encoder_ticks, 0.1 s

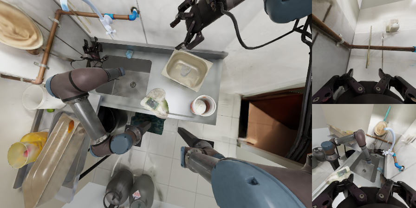R joints 94 -74 68 -75 -43 63, 552 77 432, -16 71 -69, 90 39 19, 88. L joints 114 -27 86 -256 -98 171, 696 704 205, 93 26 28, 23 -97 12, 88. Camera 229 70 773, 9 9 -99, 17 -98 -7
3118,1205,2820,1200,1555,2762,88,3343,1744,3026,-867,930,3994,88

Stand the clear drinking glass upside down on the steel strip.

3118,1205,2820,1200,1555,2762,88,3338,1754,3026,-878,947,3958,88
